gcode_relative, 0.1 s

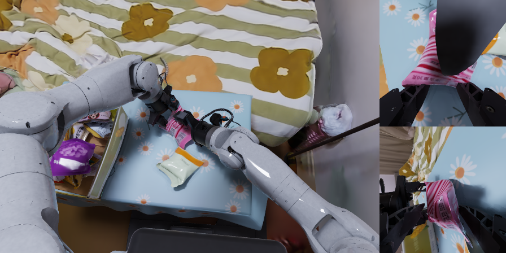R 406 72 45, 45 67 -59, -34 -49 -81, 78. L 439 114 16, -11 -32 -94, -95 31 0, 46. Camera 91 15 881, 35 3 -94, 9 -100 0

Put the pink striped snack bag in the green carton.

T1 G91 G1 X0.6 Y0.8 Z1.3 A0.0 B0.0 C0.0 S77.8
T2 G91 G1 X0.0 Y0.0 Z0.0 A0.0 B0.0 C0.0 S45.0
